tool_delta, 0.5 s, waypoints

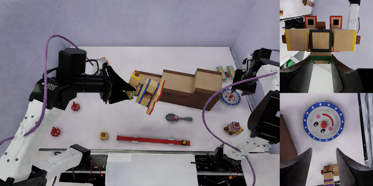R 479 731 432, 16 94 29, 94 -5 -34, 45. L -42 471 282, 88 42 23, 34 -89 31, 31. Camera 836, -2 86 51, 100 2 0

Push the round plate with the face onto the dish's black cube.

R497500527503496506501 L500500500500500500469
